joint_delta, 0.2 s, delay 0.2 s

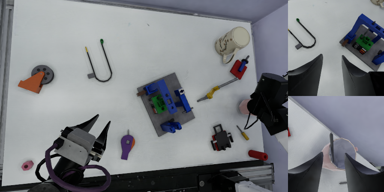R joints 4 93 68 -30 63 24, 360 -427 174, 32 -87 -37, -78 -47 42, 36. L joints -7 45 40 -8 22 -6, 285 204 249, 85 -48 -20, -45 -87 19, 32. Camera 297 199 700, 12 -23 -97, -2 -97 23

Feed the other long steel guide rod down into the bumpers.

R465517475591477442501 L500500500500500500501
